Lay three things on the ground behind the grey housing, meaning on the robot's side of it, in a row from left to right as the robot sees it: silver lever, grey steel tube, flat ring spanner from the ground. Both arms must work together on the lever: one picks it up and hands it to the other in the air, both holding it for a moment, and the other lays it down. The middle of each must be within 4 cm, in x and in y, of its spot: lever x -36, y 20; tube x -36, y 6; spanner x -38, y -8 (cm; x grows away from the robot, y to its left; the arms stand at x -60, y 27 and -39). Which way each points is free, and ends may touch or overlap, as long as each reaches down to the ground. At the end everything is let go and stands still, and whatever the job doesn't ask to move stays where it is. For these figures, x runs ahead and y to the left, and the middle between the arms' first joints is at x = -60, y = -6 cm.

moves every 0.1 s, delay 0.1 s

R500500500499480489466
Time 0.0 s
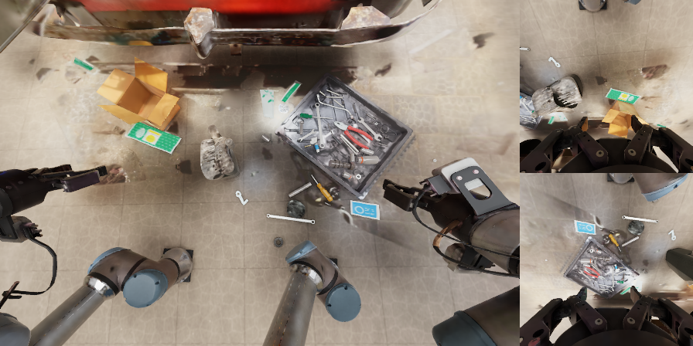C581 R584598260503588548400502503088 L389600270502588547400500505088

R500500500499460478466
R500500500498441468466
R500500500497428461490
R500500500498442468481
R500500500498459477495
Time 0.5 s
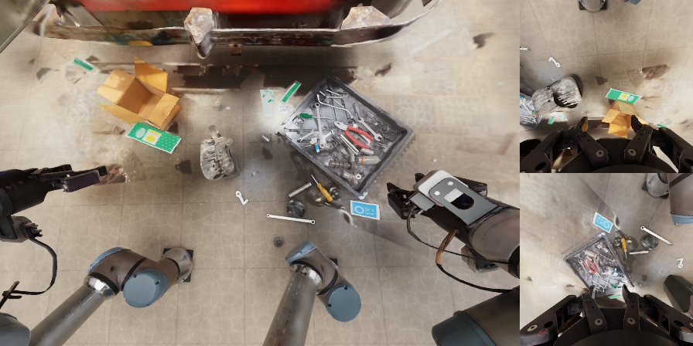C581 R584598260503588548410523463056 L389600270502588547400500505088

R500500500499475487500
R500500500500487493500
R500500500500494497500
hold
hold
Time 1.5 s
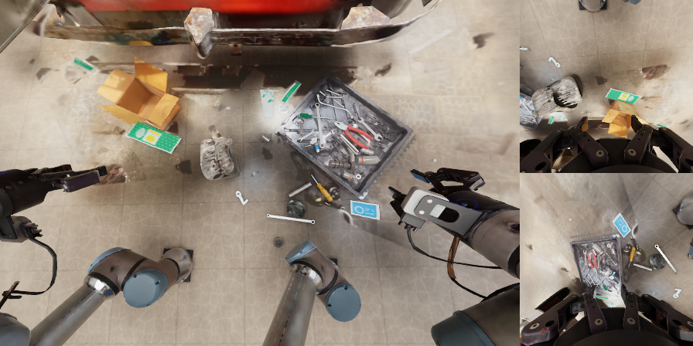C581 R584598260503588548429536439053 L389600270502588547400500505088

R490518517498482494500
R484526523498475491500
R477534529498467489500
R468543535498460486500
R459551538498453484500
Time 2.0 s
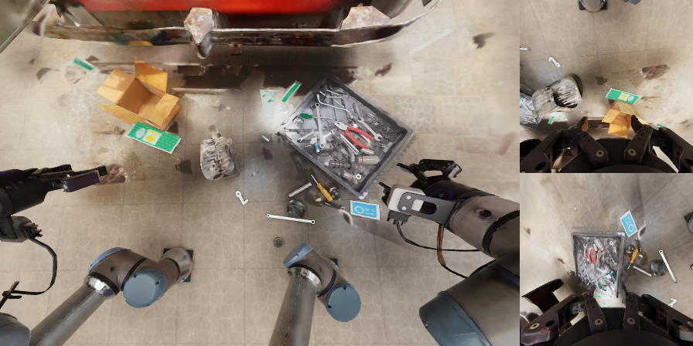C581 R580604266499588547446539426053 L389600270502588547400500505088

R449558540498447482500
R438565540499442480500
R426572537500437479500
R415577532501434478500
R405582524502431477500
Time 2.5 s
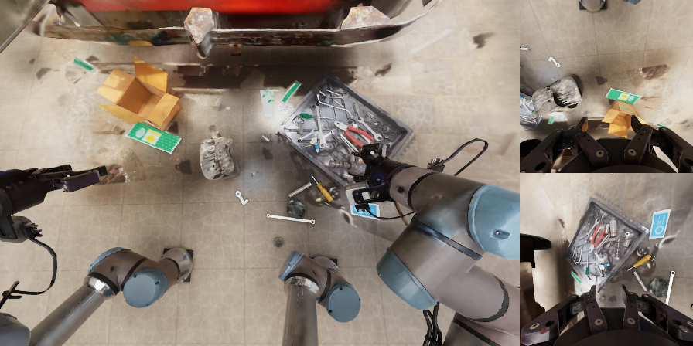C581 R564621277491590543501543410053 L389600270502588547400500505088

R397585515503428476500
R419566507502445482500
R415567499503444482500
R411569489504442482500
R403575479505437481500
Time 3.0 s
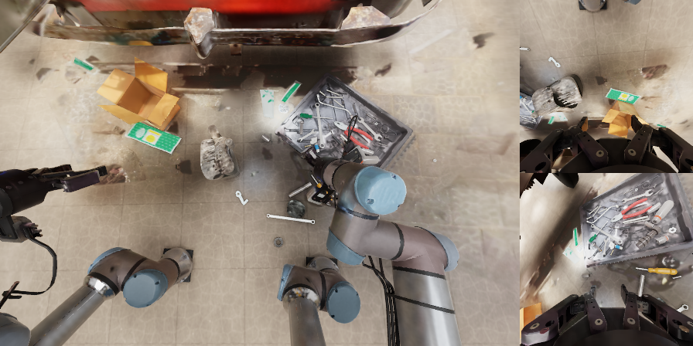C581 R538644282484592536565538433053 L389600270502588547400500505088

R397579468506432480500
R420562471505447485500
R422561463506447485500
R424559456506447486500
R423561447507445485500
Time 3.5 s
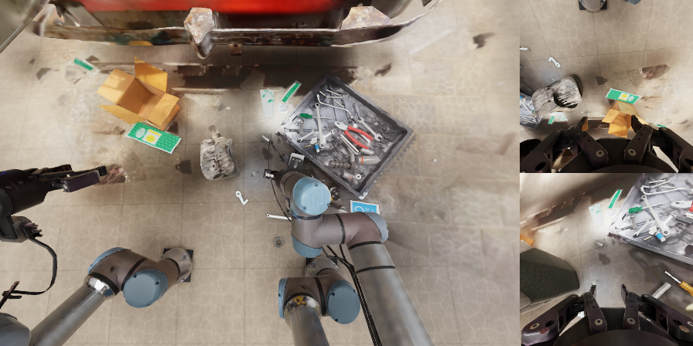C581 R511664274480593530596525487053 L389600270502588547400500505088

R425561440508443485500
R431558437508445486500
R440553437508449487500
R450546441507455489500
R460538447506461491500
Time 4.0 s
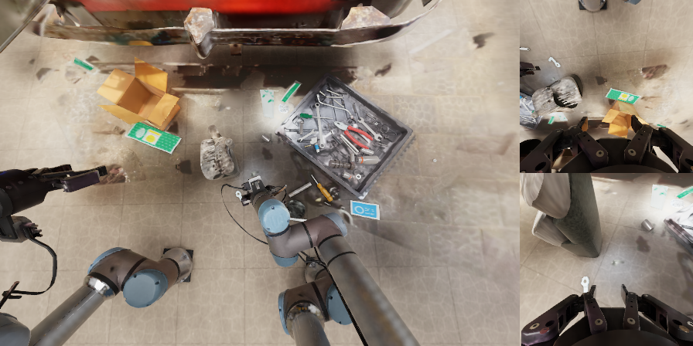C581 R491681259478594526592511538053 L389600270502588547400500505088

R469530456505469493500
R479522468504478495500
R487514479503486496500
R492508488502492498500
R496504494501496499500
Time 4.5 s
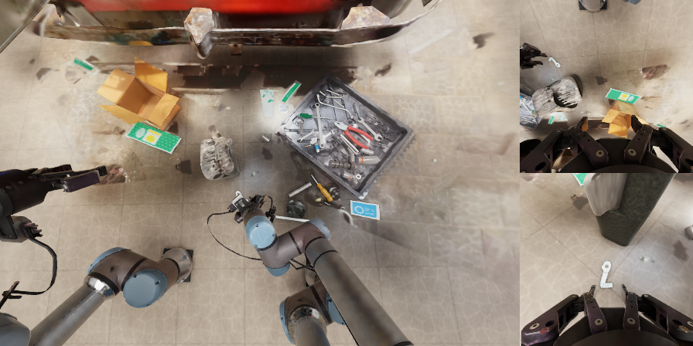C581 R481691245477595523573501568053 L389600270502588547400500505088

R498502497
R499501499
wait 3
R498505502
R496509505
R495514507
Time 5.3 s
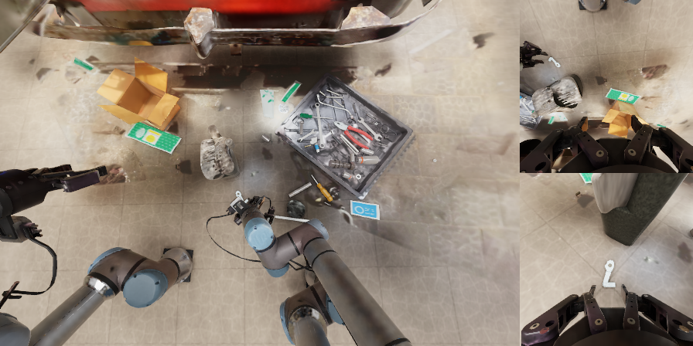C581 R480692244477595523571500570053 L389600270502588547400500505088

R494516509
R494518510
R494519509
R495516507
R496513506
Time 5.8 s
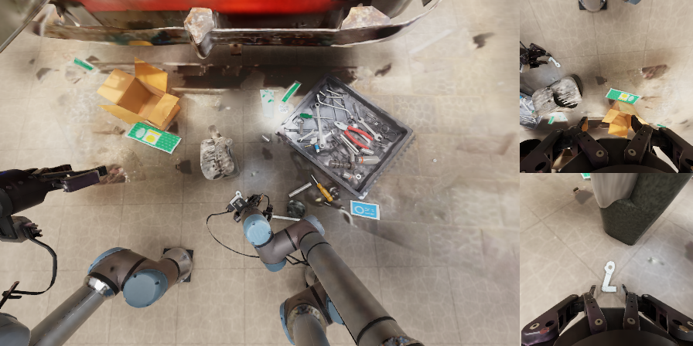C581 R478697246477595523571500570053 L389600270502588547400500505088

R497509504
R498506503
R499503502500500500460
R499501502500500500460
R500500502500500500460
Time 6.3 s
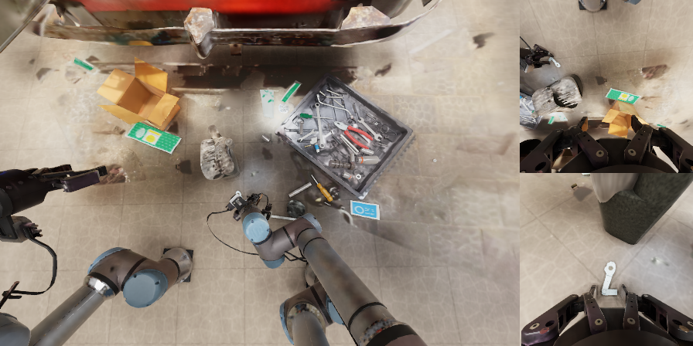C581 R477700247477595523571500570053 L389600270502588547400500505088

hold
R500499501500500500461
R500500501500500500472
R500500501500501500472
R500500500500501500472
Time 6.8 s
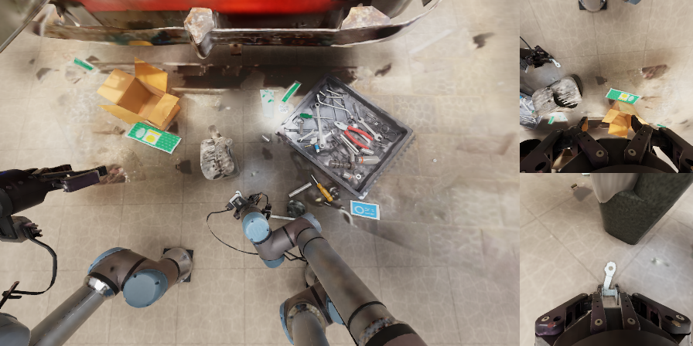C581 R477700247477595523571500570028 L389600270502588547400500505088

hold
hold
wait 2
R497485499
R494470498
R482457495500493500490
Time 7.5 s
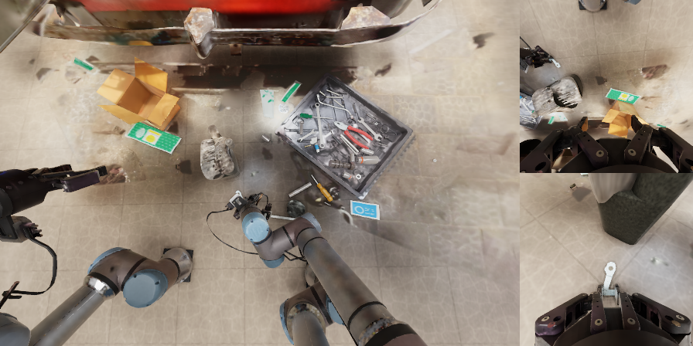C581 R477700247477595523572500569028 L389600270502588547400500505088

R470450492500486500490
R462452490500482500490
R457457488500480500490
R466469490500484500490
R476480493500489500490
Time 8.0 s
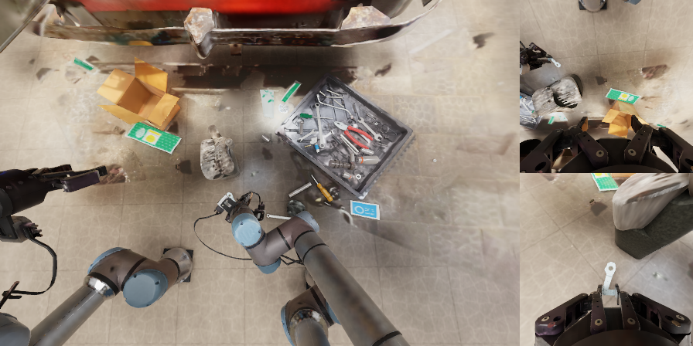C581 R469686245475595520563500578028 L389600270502588547400500505088

R486488496500494500490
R493494498500497500490
R496496499
R498498499
hold
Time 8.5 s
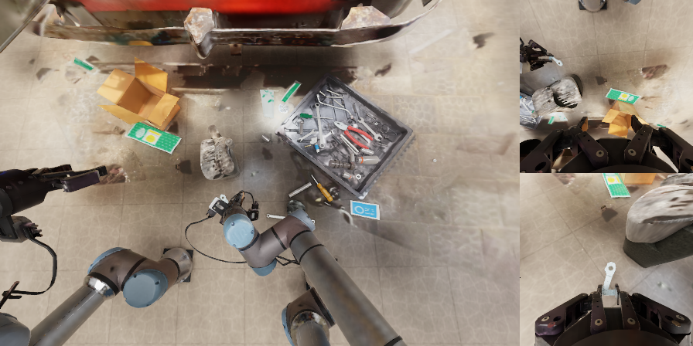C581 R464683244474595518557500582028 L389600270502588547400500505088

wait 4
R490499499500495500490
R462496495500483500490
R426492487500468500490
R395489476500455500490
R382489466500449500490
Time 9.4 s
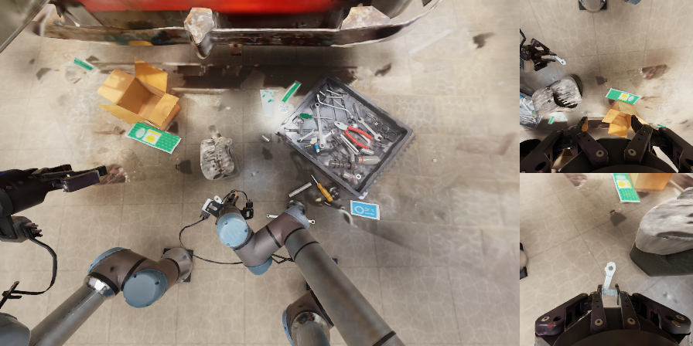C581 R456681243471595515546500589028 L389600270502588547400500505088

R395491465500455500490
R424494472500467500490
R453497481500480500490
R475499489500489500490
R488500495500495500490
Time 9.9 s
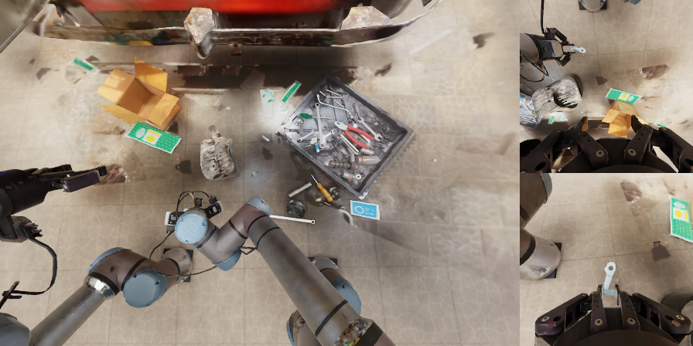C581 R430678235468595503509500600028 L389600270502588547400500505088

R495501497
R498501499
hold
hold
hold
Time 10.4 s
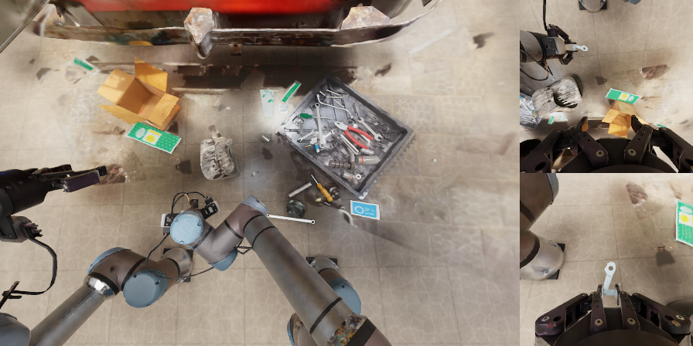C581 R427678233468595502504500600028 L389600270502588547400500505088

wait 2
L501503500499499499500
L504510500498497497500
L507522499496493493500
L512538499493488488500
L517553497489482483500
L521567494486477479500
L524578490482472476500
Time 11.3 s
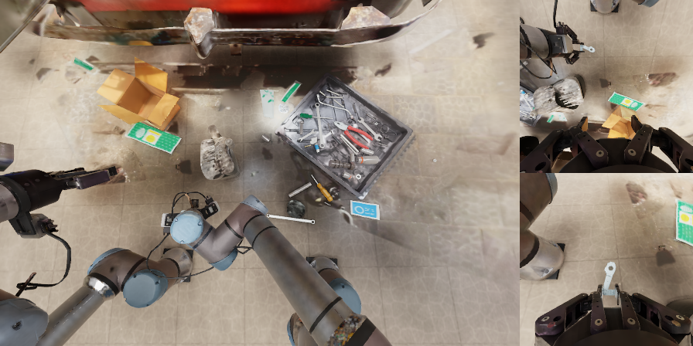C581 R427678233468595501504500600028 L392608270506590543400509496088

L527587484479468473500
L528593478476464471500
L529597472473460470500
L529598466470457470500
L528596460468456471500
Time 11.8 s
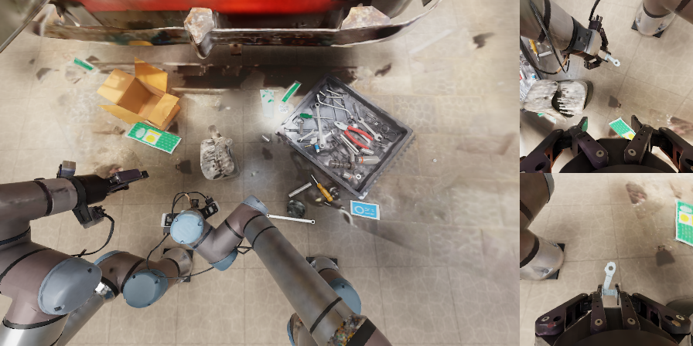C581 R427678233468595502505500600028 L399630266519594529411529464088

L528591455466455472500
L527585451465455473500
L525577448465457475500
L524568448466459477500
L522559449467462479500
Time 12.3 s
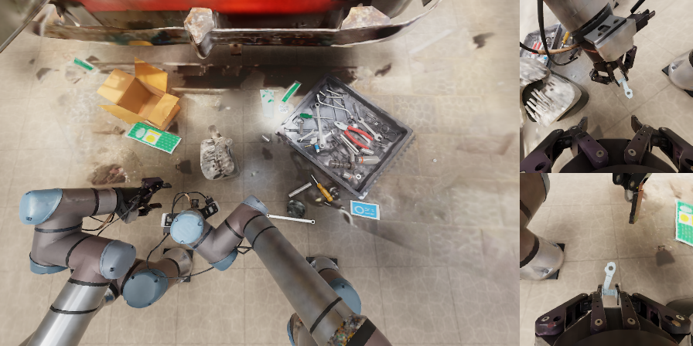C581 R427678234468595502505500600028 L408660252540591509452529417088

L519549452470466482500
L517539458473471485500
L513530465478477488500
L510521474483483491500
L506513483489489494500
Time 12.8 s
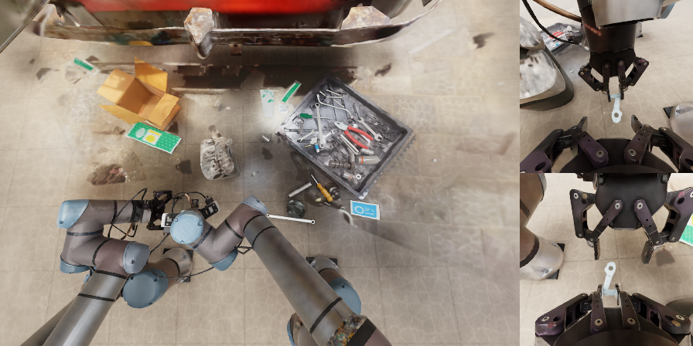C581 R427678234468595502504500600028 L414674238555583499487507401088

L503508490493494497500
L502504495497497498500
L501502497
hold
hold
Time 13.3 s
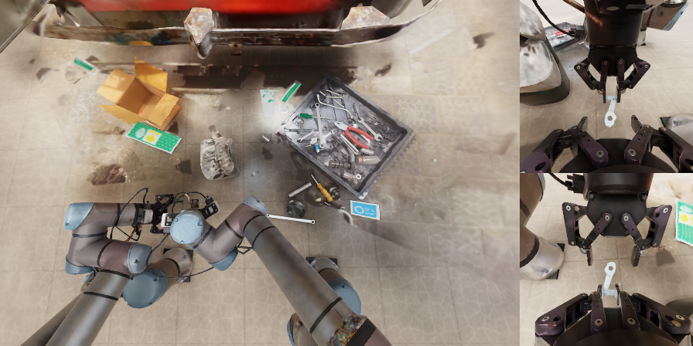C581 R427678234468595502504500600028 L415677235559581497494500400088

hold
hold
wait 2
L500501501500500500461
L501501500500500500461
L502502500500501500461
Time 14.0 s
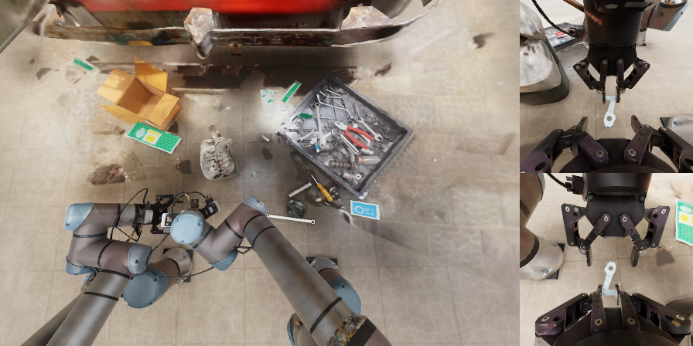C581 R427678234468595502504500600028 L415677235559581497495500400088

L502503500
L503504499499501500476
L503504499499501500491
L502503499
L502503499
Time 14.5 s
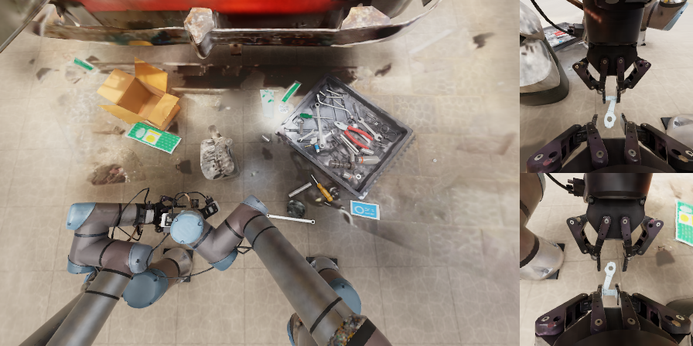C581 R427678234468595502504500600028 L416678235559581497494500400049

L502503499
L503503500
L503503500
L503503500
L502502499500500501460
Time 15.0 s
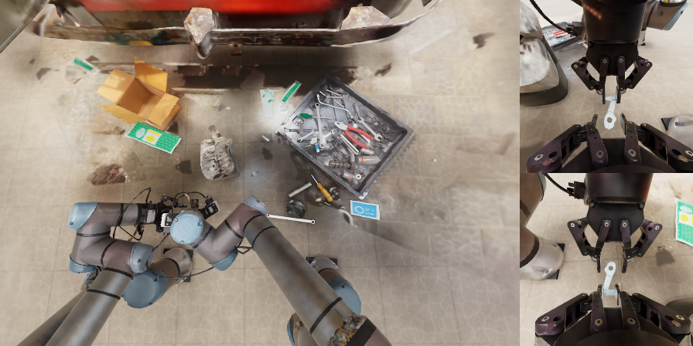C581 R427678234468595502504500600028 L416679235559581496494500400049

L501501499500500501460
L500501499500500501460
hold
L500500500500500500467
L500500500500500500475
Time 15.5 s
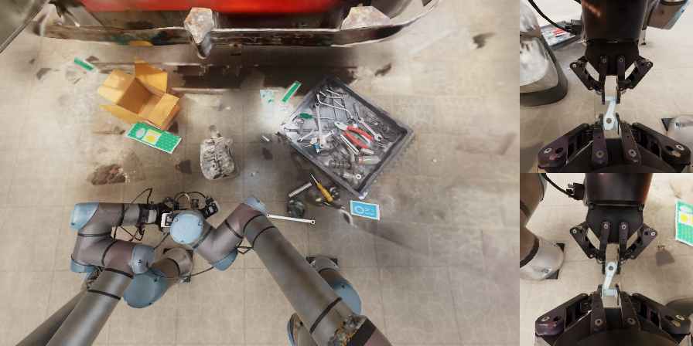C581 R427678234468595502505500600028 L417679234558581496494500400026

L500500500500500500475
L500500500500500500475
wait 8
R500500500500500500526
R500500500500500500526
R500500500500500500526
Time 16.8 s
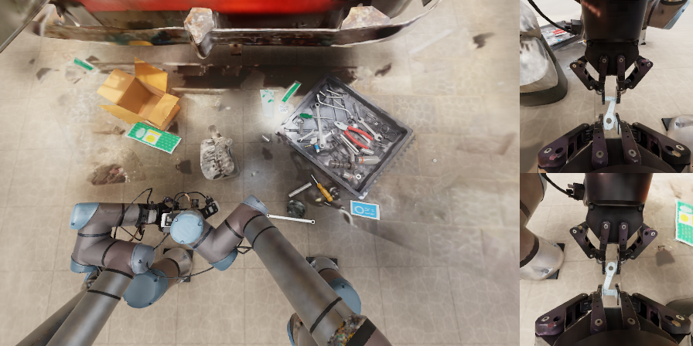C581 R427678234468595502504500600028 L417679234558581496494500400026

R500500500500500500526
R500500500500500500518
R500500500500500500505
hold
hold
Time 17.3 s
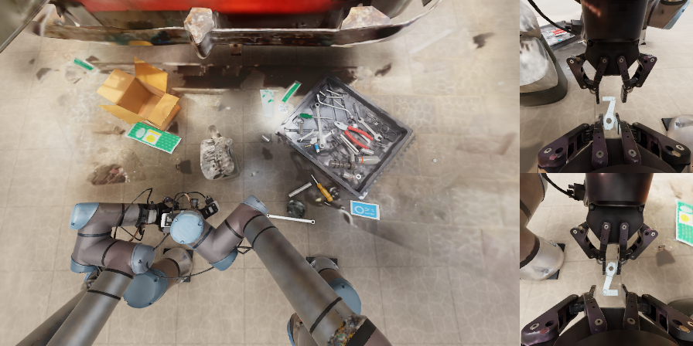C581 R427678233467595501504500600054 L417679234558581496494500400026

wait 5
R502496500 L500505500
R504492500 L500511500
R508489500 L500516500
R512487500 L500520500
R515489500 L500522500
R517490499 L500522499
R518492499 L500523499
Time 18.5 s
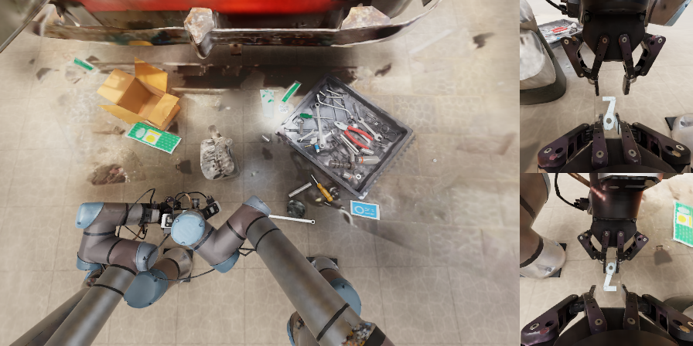C581 R429676233468595502504500600054 L417683235558581496494500400026

R519493499 L500523499
R519493499 L500523499
R520493499 L500523499
R520493499 L500522499
R520493499 L500522499
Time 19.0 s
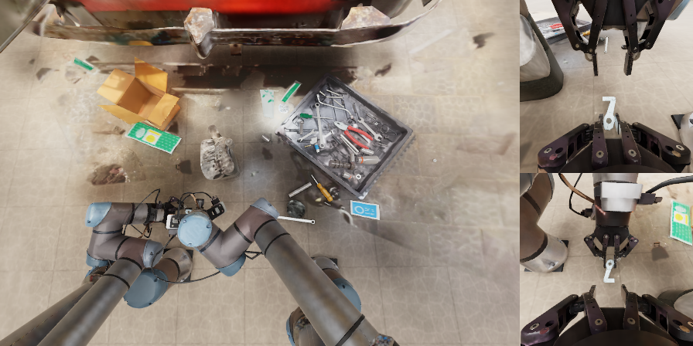C581 R434673233468595502504500600054 L417690235558581497494500400026

R520494499 L500522499
R520494499 L500523499
R519494499 L500519499
R519494499 L500515499
R519494499 L500511499
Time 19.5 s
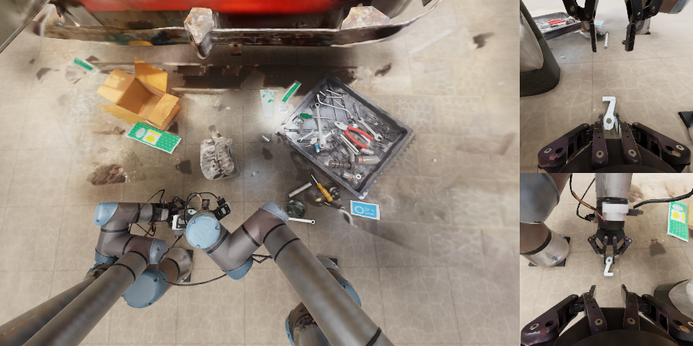C581 R440671233468595502504500600054 L417696235558581497494500400026

R520494499 L500507499
R515495499 L500505499500500500523
R511497500 L500503500500500500523
R506498500 L500502500500500500523
R504499500 L500501500500500500523
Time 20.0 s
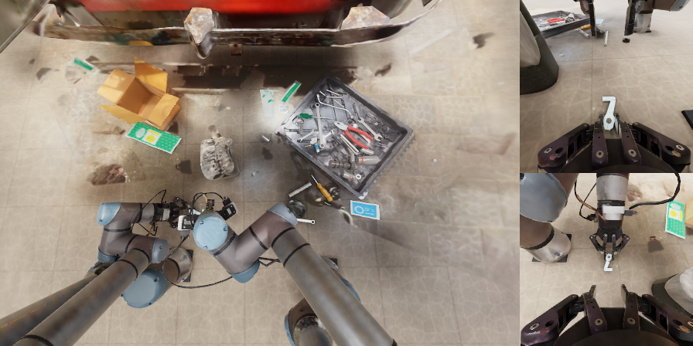C581 R445670233468595502504500600054 L417698235559581497494500400029

R502499500 L500501499500500500516
hold
hold
hold
hold
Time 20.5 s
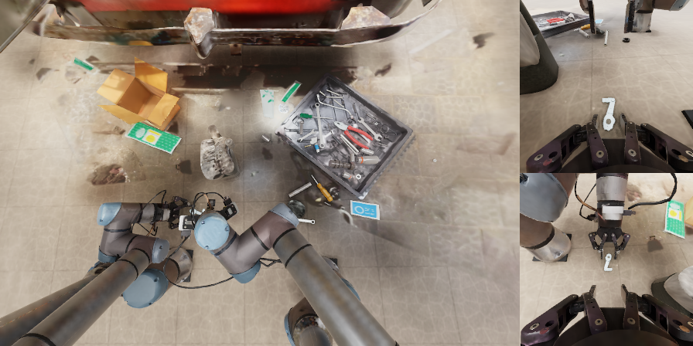C581 R446670233467595501504500600054 L417699234559581497494500400049

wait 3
R512491503500496497500 L494486501500500500507
R524482506501491495500 L488473501500500500507
R540471511502486491495 L479457502500501500515
R552462515503481489495 L471447503500500500515
R561457517503478487492 L465440502500500500518
R566455518504476486492 L460436502500500500517
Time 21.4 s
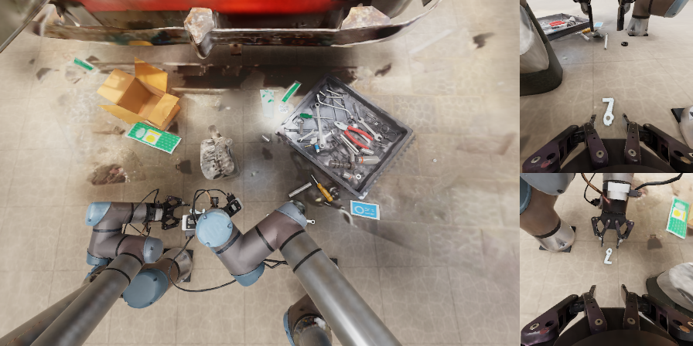C581 R452665234472596500496499600054 L413692235558581496494500400056

R568454519504476486494 L457435501500500500519
R569453519504475486494 L455434501500500500518
R564457517503477487495 L458439500501500500516
R559460516503479488500 L461444500501500500515
R543471511502485491500 L471459500501500500507
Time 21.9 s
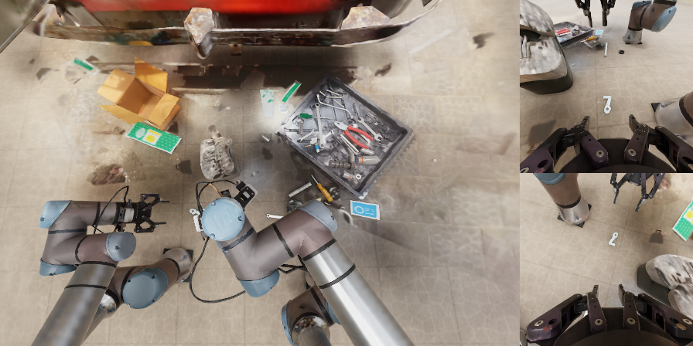C581 R474651240488599498469498595044 L400672236558581496494499400081

R528480508501490494500 L481473500500500500506
R516488505501495497500 L489485500
R508494503501497498500 L494492500
R504496502 L497496500
R502498501 L498498500
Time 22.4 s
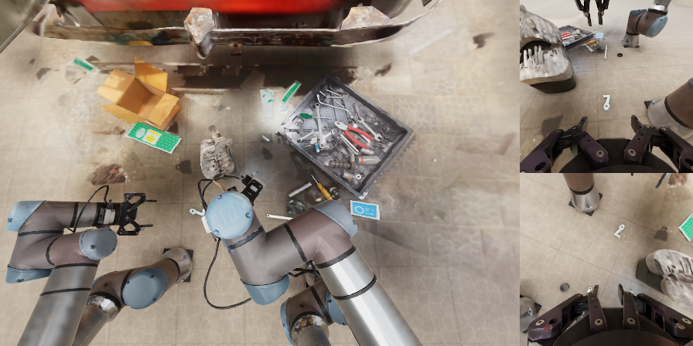C581 R482645242494600499459499591042 L394664235559581496494500400088

hold
hold
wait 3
R503504504
R515516514
R534533529500499500500
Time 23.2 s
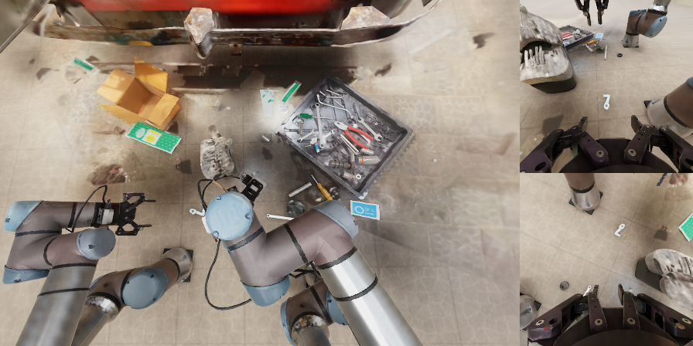C581 R483645243495600500459498591042 L394663236558581496494500400088

R558553542500498499500
R581570550501496498500
R602583551501495497500
R585568538501496497500
R595571530500496497500
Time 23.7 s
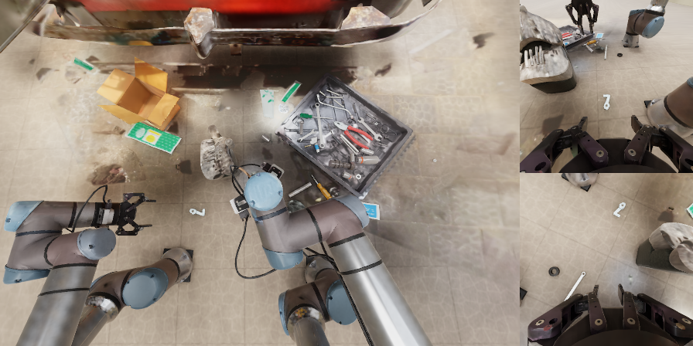C581 R500660256496600500456498590042 L394664235558581496494500400088

R600572519500496497500
R606575510499495497500
R584559504499496498500
R578555497499496498500
R566546492499497498500
